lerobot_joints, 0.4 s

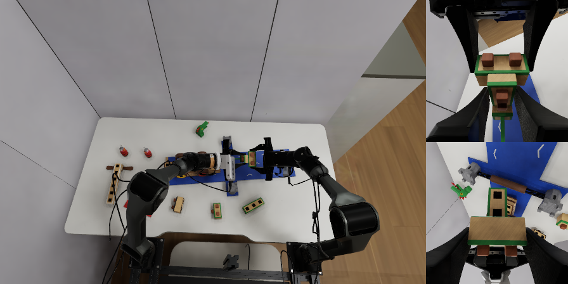R joints 12 91 -55 57 41 48, 340 -111 191, 31 65 -69, -89 -5 -45, 63. L joints -28 116 -63 70 -45 -15, 345 -69 176, 23 -91 -36, -90 -6 -44, 31. Camera -82 42 1089, 48 1 -88, 2 -100 0
{"right_j1.pos": 11.8, "right_j2.pos": 90.9, "right_j3.pos": -54.9, "right_j4.pos": 57.4, "right_j5.pos": 41.5, "right_j6.pos": 47.9, "right_grip.pos": 63, "left_j1.pos": -28.4, "left_j2.pos": 116.3, "left_j3.pos": -62.5, "left_j4.pos": 70.1, "left_j5.pos": -44.8, "left_j6.pos": -14.8, "left_grip.pos": 31}

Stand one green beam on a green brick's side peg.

{"right_j1.pos": 11.9, "right_j2.pos": 90.9, "right_j3.pos": -54.4, "right_j4.pos": 57.5, "right_j5.pos": 41.0, "right_j6.pos": 47.6, "right_grip.pos": 49, "left_j1.pos": -28.7, "left_j2.pos": 116.2, "left_j3.pos": -62.2, "left_j4.pos": 69.6, "left_j5.pos": -44.4, "left_j6.pos": -14.8, "left_grip.pos": 18}
